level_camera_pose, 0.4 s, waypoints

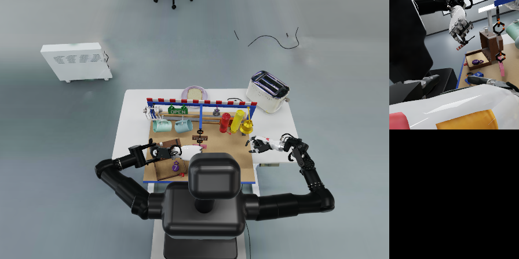R 290 1045 500, -95 14 -26, -21 30 93, 39, tips -45 114 189, -51 180 199, -51 123 149, -71 125 142, -93 128 136. L 3 1107 465, 19 98 6, 98 -19 4, 12, tips -1 141 168, 6 179 182, 17 140 131, 32 150 122, 53 158 115. Camera 1299, 0 86 51, 100 0 0
R572761375405514474479530593039t500500500i500500500m500500500r500500500l500500500 L501777366519598506598481504012t500500500i500500500m500500500r500500500l500500500

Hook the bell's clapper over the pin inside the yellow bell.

R563762373404489473470542586038 L519763368522596519596481481000
